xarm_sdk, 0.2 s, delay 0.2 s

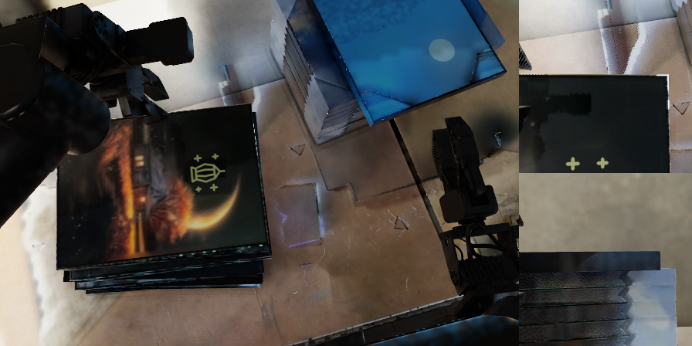R 392 -316 231, 100 0 1, 1 0 -100, 50. L 491 165 258, 6 -22 -97, -100 3 -7, 28. Camera 169 42 923, 26 -4 -96, -14 -99 0
right.set_servo_cartesian([392.3, -316.4, 230.6, -89.4, 0.0, -89.9])
right.set_gripper_position(416)
left.set_servo_cartesian([491.4, 165.1, 258.3, -175.8, -12.7, -92.6])
left.set_gripper_position(229)

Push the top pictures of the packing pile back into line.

right.set_gripper_position(422)
left.set_servo_cartesian([579.1, 155.4, 209.4, -175.3, -9.7, -95.7])
left.set_gripper_position(195)
